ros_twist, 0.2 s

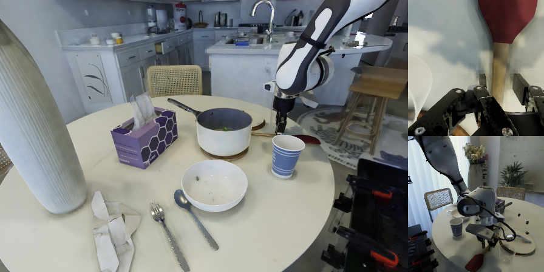R 473 -266 19, 1 -5 -100, -34 94 -5, 34. Camera 300 504 435, 50 -71 -50, -82 -57 -2

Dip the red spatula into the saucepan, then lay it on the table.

twist: {linear: {x: -0.001, y: 0.002, z: -0.004}, angular: {x: 0.00, y: 0.00, z: 0.00}}
gripper: {position: 0.034}
